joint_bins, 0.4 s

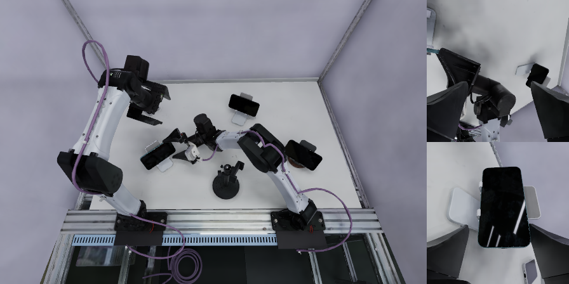R joints 47 138 87 28 -70 -80, 284 207 74, -46 88 -13, 39 33 86, 90. L joints -10 96 104 -74 -2 -79, 368 214 245, 41 -3 -91, 85 -34 40, 90. Camera -127 5 847, 50 2 -87, 0 -100 -2

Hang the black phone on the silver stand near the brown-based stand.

115 95 102 98 115 104 255 128 128 128 128 128 128 254
